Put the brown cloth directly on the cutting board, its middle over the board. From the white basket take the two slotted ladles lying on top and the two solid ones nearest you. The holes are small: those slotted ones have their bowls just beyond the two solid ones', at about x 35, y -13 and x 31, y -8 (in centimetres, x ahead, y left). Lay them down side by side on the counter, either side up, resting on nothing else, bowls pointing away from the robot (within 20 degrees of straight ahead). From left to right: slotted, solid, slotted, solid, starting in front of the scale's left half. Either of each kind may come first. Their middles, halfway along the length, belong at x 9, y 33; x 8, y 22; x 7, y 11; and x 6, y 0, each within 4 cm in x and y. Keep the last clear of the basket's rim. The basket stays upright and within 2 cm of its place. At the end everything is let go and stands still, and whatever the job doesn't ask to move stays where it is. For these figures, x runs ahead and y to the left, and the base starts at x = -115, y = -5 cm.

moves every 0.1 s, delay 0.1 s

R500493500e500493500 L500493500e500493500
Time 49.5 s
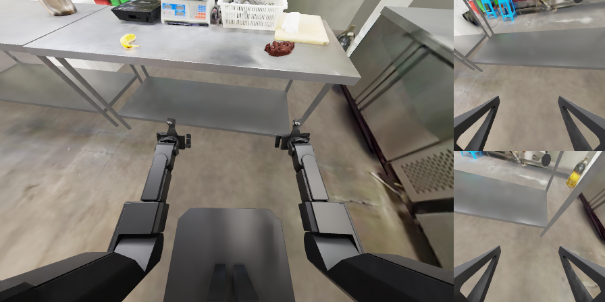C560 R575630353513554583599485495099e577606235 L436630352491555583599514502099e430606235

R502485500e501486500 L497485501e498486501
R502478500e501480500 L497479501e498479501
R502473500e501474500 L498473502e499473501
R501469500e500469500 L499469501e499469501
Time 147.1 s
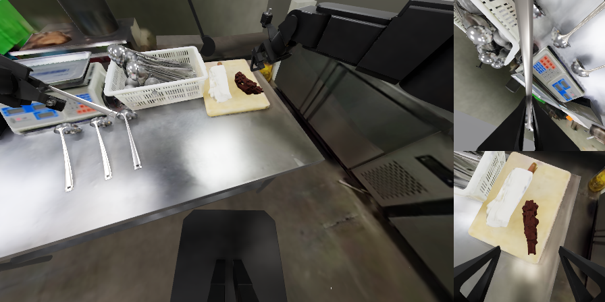C560 R532567390468582547582499558099e595516307 L365557336472560575447555436009e364507230

L481511473498503501492
L482511476497509502492
L476514471497507501492
L465517468493505499492
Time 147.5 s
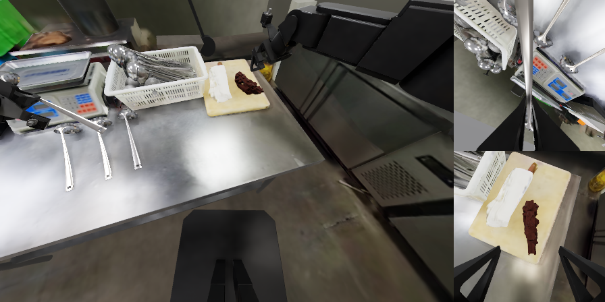C560 R532567390468582547582499558099e595516307 L361561328480561577438552442009e364507220

L464518471489509499492e503490485
L462518476488510498492e502490495
L458518476488510499492
L455515480490509499492
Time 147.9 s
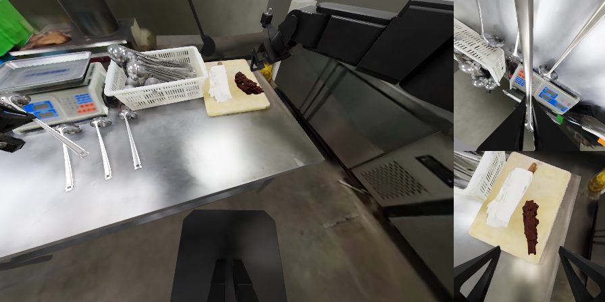C560 R532567390468582547582499558099e595516307 L352571319497574568428545448009e364505216

L456520481488509500492
L468514487492503501492
L475514495493505500492
L479519494490512498492
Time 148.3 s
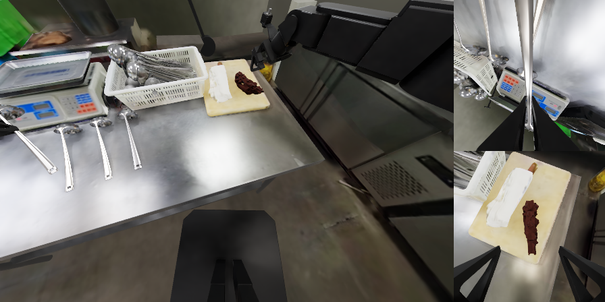C560 R532567390468582547582499558099e595516307 L340576312506582557422539452009e364505220

L475517495493505500492
L471515492493504500492
L473517489491510498492
L467522491489508500492
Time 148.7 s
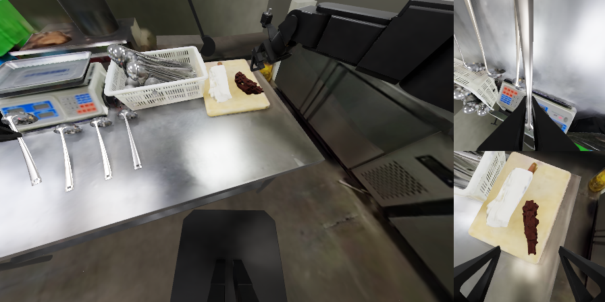C560 R532567390468582547582499558099e595516307 L334583310518588545415537462009e364508229

L471519494491507500492
L477515495495504500492
L478516493496500502492
L486508494
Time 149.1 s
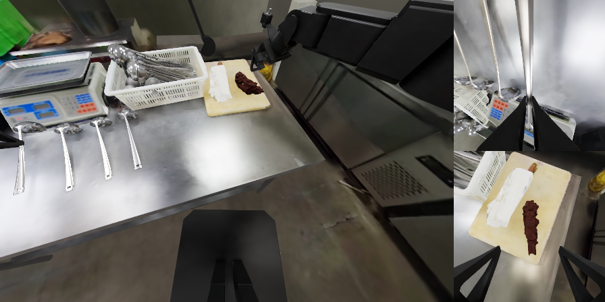C560 R531566388468582547581499559099e595514305 L327589303524591533412534468009e366512240

L491507497
L496507500
L499511500
L500509501
